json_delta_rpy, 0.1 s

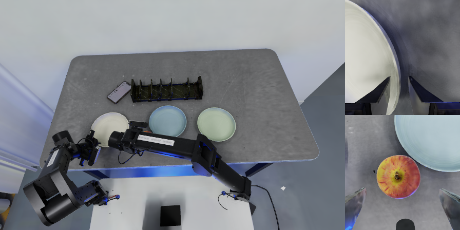R 232 110 90, 48 -10 -87, -17 -99 1, 90. L 237 350 30, 47 -27 -84, -73 41 -54, 22. Camera -96 -18 889, 49 0 -87, -3 -100 -1

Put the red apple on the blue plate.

{"right": {"position": {"x": 4.8, "y": -0.3, "z": -8.4}}, "left": {"position": {"x": -4.4, "y": 2.5, "z": 9.3}, "rotation": {"roll": 0.1, "pitch": -0.1, "yaw": 0.0}, "grip": 0.26}}
